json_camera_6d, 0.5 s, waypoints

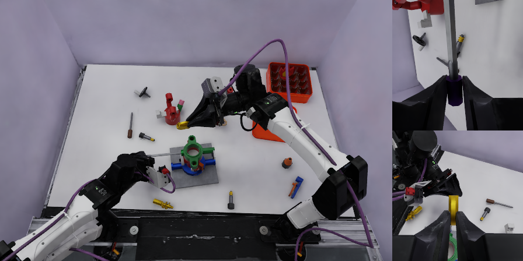R -17 -26 755, -96 27 3, -24 -89 38, 6. L -186 91 931, 39 -36 85, 5 93 37, 17. Camera 965, 0 -51 -86
{"right": {"position": [-0.017, -0.026, 0.755], "rotation": [-0.129, -0.363, -0.923, -0.243, -0.891, 0.384], "gripper": 0.006}, "left": {"position": [-0.186, 0.091, 0.931], "rotation": [0.918, 0.099, -0.384, 0.053, 0.929, 0.367], "gripper": 0.017}}

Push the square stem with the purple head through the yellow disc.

{"right": {"position": [0.005, -0.017, 0.780], "rotation": [-0.311, -0.395, -0.864, -0.170, -0.872, 0.460], "gripper": 0.000}, "left": {"position": [-0.187, 0.091, 0.930], "rotation": [0.919, 0.104, -0.381, 0.049, 0.927, 0.372], "gripper": 0.000}}
